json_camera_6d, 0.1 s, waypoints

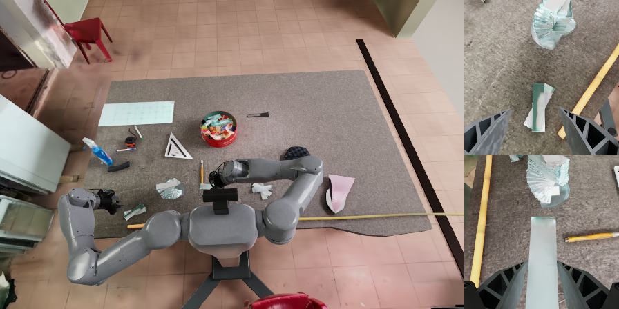R -109 169 1283, -54 37 75, 7 -87 48, 30. L -567 246 1226, 33 18 93, 67 65 -37, 50. Camera 1360, -2 -49 -87
{"right": {"position": [-0.109, 0.169, 1.283], "rotation": [-0.836, -0.316, -0.449, 0.072, -0.874, 0.480], "gripper": 0.030}, "left": {"position": [-0.567, 0.246, 1.226], "rotation": [0.666, -0.740, -0.092, 0.669, 0.647, -0.366], "gripper": 0.050}}

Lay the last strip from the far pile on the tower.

{"right": {"position": [-0.213, 0.158, 1.273], "rotation": [-0.832, -0.314, -0.458, 0.065, -0.875, 0.480], "gripper": 0.000}, "left": {"position": [-0.567, 0.246, 1.226], "rotation": [0.664, -0.742, -0.092, 0.668, 0.644, -0.373], "gripper": 0.050}}
